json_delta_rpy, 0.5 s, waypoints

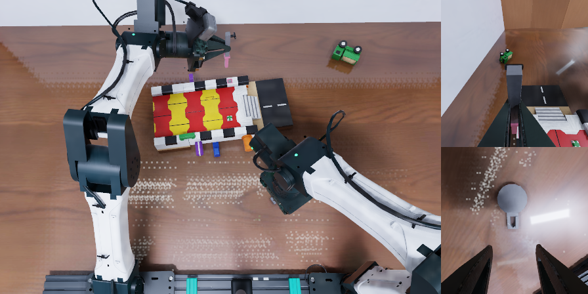R 208 -92 73, 0 1 -100, -83 -56 0, 46. L 533 35 195, 17 -94 -29, -99 -16 -4, 9. Camera 54 30 794, 35 2 -93, 0 -100 -2

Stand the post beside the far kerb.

{"right": {"position": {"x": 0.1, "y": 0.1, "z": 0.0}, "grip": 0.50}, "left": {"position": {"x": -7.0, "y": -7.0, "z": -27.7}, "rotation": {"roll": -1.7, "pitch": 2.2, "yaw": -1.6}, "grip": 0.00}}
